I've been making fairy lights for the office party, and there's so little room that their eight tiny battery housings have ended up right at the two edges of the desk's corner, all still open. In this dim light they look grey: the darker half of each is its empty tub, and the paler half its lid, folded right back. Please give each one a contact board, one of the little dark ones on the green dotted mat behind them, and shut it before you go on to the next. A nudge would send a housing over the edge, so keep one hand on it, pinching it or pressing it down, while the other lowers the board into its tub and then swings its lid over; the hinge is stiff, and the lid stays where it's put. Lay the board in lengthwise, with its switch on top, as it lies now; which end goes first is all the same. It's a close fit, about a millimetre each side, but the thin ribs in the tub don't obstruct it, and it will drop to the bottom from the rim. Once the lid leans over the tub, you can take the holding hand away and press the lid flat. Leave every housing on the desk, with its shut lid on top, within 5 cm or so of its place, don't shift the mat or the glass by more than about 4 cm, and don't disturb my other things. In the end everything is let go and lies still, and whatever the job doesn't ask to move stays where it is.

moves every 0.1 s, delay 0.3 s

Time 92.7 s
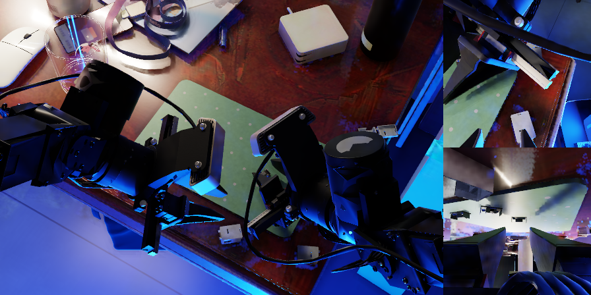C558 R518669348449558564422500438026 L505662331582557492490500400025

hold
R500505499
R501511499
R501508500500499501486
R500502501500499501486
R500500500500500500493
hold
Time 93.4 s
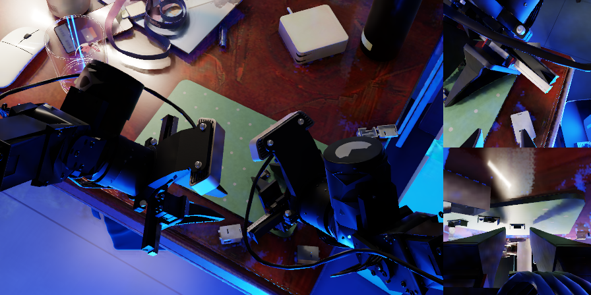C558 R518671348448558563422500437023 L505662331582557492490500400025

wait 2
R501494499500502500506
R502488498500503501500
R506482495500507504500
R511481491499512506500
R518485487499519510500 L511501501
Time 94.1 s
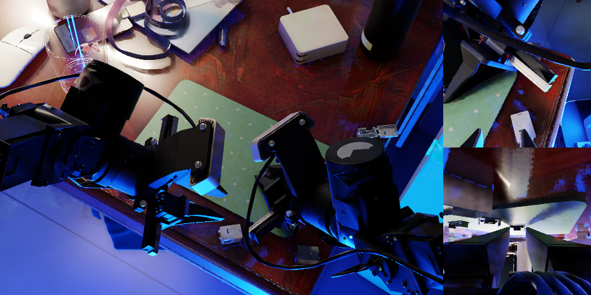C558 R518670348448557564422500437017 L505662331582557492490500400025

R523489484499524513500 L522502502
R525493485499526515500 L536503504
R524494487500527516500 L543504507
R524496487501528517500 L542504508501498501505
R525496486501528517500 L537504508501498501505
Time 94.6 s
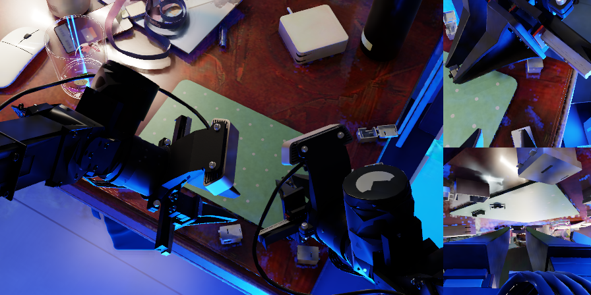C558 R525664341459552575410489458017 L510662331582556490489499401025

R522495489501524514500 L529507508
R519496491501520512500 L523510507
R514498493501515509500 L517510506
R511498495501512507500 L514508506
R507503498501508504500 L510506505
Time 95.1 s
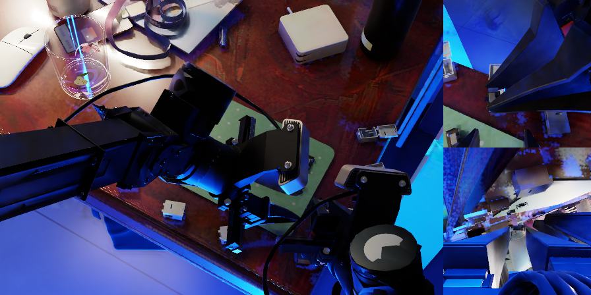C558 R535663334480545587405468495017 L528665332582557490488499401030

R505508499500506503500 L508506504
R504509500500504501500 L507506504
R503506501501503501500 L507507504
R502502501 L505507503
L505506503
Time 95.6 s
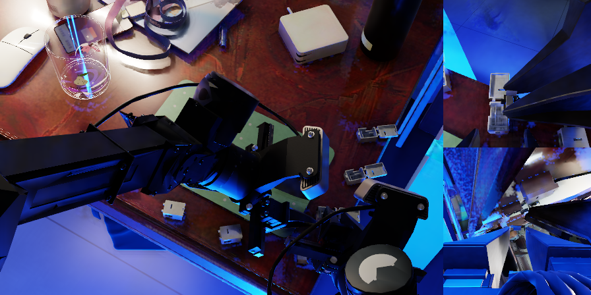C558 R538666332489544589408461507017 L534669333582557490488499401030

R502498500 L503504503
R502499500 L502502503
R502499500 L501500504
L501500504
L501500503
